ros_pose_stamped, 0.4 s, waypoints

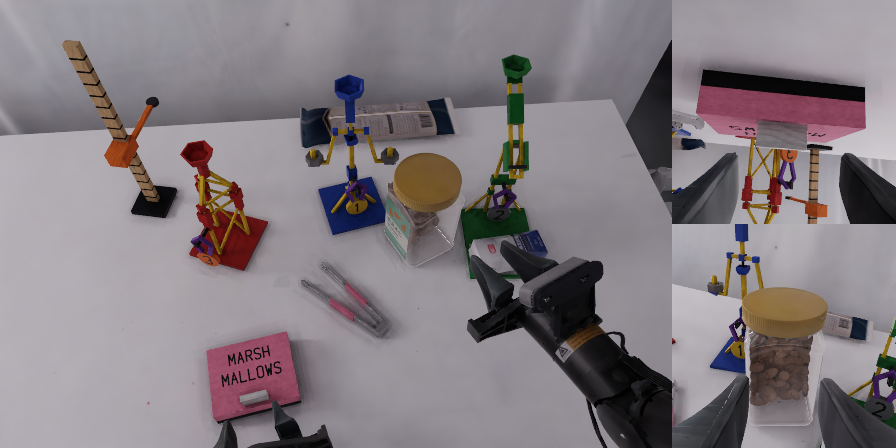R 322 -173 165, 90 40 -18, 41 -91 0, 37. L 171 122 66, 79 22 -58, -31 95 -7, 50. Camera 3 5 707, 58 1 -82, -4 -100 -4
right_pose: {position: {x: 0.3221, y: -0.1734, z: 0.1652}, orientation: {x: -0.750, y: -0.162, z: -0.627, w: 0.134}}
right_gripper: {position: 0.0369}
left_pose: {position: {x: 0.1708, y: 0.1216, z: 0.0663}, orientation: {x: -0.157, y: 0.874, z: 0.044, w: 0.459}}
left_gripper: {position: 0.0504}

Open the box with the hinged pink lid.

right_pose: {position: {x: 0.3221, y: -0.1735, z: 0.1651}, orientation: {x: -0.751, y: -0.162, z: -0.626, w: 0.133}}
right_gripper: {position: 0.0361}
left_pose: {position: {x: 0.1754, y: 0.1220, z: 0.0696}, orientation: {x: -0.082, y: 0.853, z: 0.051, w: 0.513}}
left_gripper: {position: 0.0512}
